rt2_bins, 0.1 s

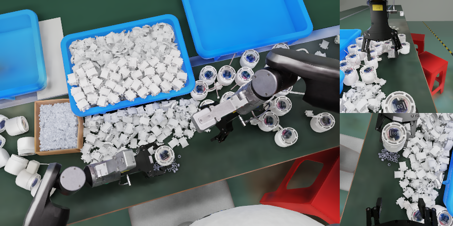R 323 -105 137, -10 48 -87, 96 26 3, 68. L 273 37 92, 7 -90 -43, -100 -8 0, 52. Camera 181 37 952, 24 -5 -97, -22 -97 0

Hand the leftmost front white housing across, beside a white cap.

0 133 126 125 126 126 136 0 125 141 126 128 129 132 214
